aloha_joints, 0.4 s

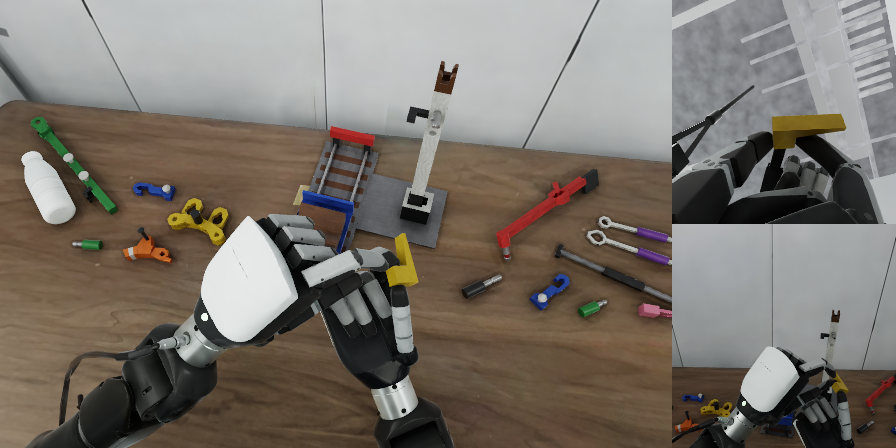R joints -2 -3 24 -10 91 4 18, 373 -79 271, -3 -3 100, 94 34 4, 16, tips -7 137 176, -5 174 171, -12 129 110, -34 125 105, -51 127 109. L joints -23 18 -35 -31 58 4 0, 366 -51 292, 32 -83 -45, 7 -45 89, 34, tips 54 128 170, 49 183 164, 41 132 105, 62 128 97, 78 128 96. Camera 170 -50 759, 46 6 -88, 12 -99 -1
[-0.407, 0.311, -0.605, -0.546, 1.010, 0.068, 0.005, 0.33, 0.054, 0.128, 0.170, 0.049, 0.183, 0.164, 0.041, 0.132, 0.105, 0.062, 0.128, 0.097, 0.078, 0.128, 0.096, -0.033, -0.046, 0.415, -0.182, 1.590, 0.069, 0.308, 0.16, -0.007, 0.137, 0.176, -0.005, 0.174, 0.171, -0.012, 0.129, 0.110, -0.034, 0.125, 0.105, -0.051, 0.127, 0.109]

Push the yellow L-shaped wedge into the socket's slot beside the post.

[-0.407, 0.298, -0.620, -0.516, 1.017, 0.048, 0.033, 0.30, 0.054, 0.128, 0.170, 0.049, 0.184, 0.164, 0.041, 0.132, 0.105, 0.062, 0.128, 0.097, 0.078, 0.128, 0.096, -0.026, -0.034, 0.405, -0.180, 1.622, 0.070, 0.306, 0.00, -0.007, 0.137, 0.176, -0.005, 0.174, 0.171, -0.012, 0.129, 0.110, -0.034, 0.125, 0.105, -0.051, 0.127, 0.109]
